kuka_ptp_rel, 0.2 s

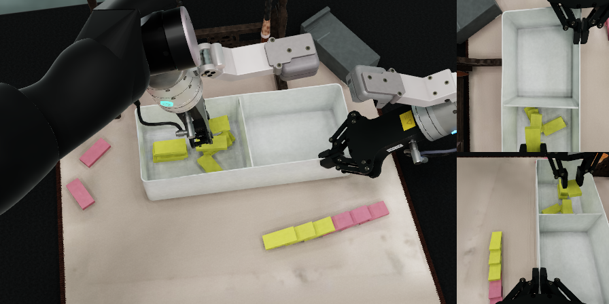R joints 68 40 -93 -54 47 -10 62, 490 -141 69, 0 76 -64, 100 0 0, 2. L joints -91 6 117 -53 -46 37 -45, 551 17 92, 16 -18 -97, -99 -6 -15, 19. Camera 161 35 804, 44 -6 -90, -13 -99 0

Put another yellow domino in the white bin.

R: GRIP(0.0)
L: PTP_REL {A1 1.66, A2 -0.60, A3 0.38, A4 1.16, A5 0.42, A6 -0.52, A7 1.40}
L: GRIP(5.2)
